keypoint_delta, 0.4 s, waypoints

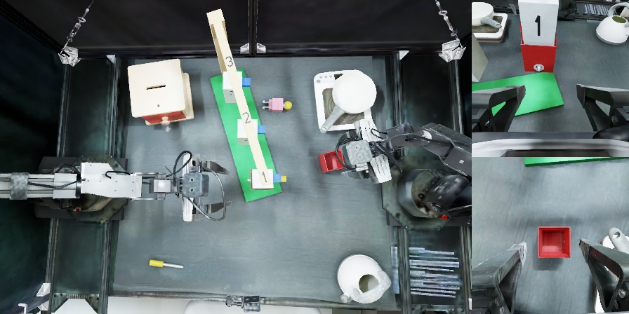R 238 745 78, -53 84 -13, -24 0 97, 64. L -60 691 5, 85 53 -1, 3 -6 -100, 64. Camera 851, -5 99 11, 100 5 0

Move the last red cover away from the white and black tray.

R507515507515506493511509501 L467500461468535504472541461
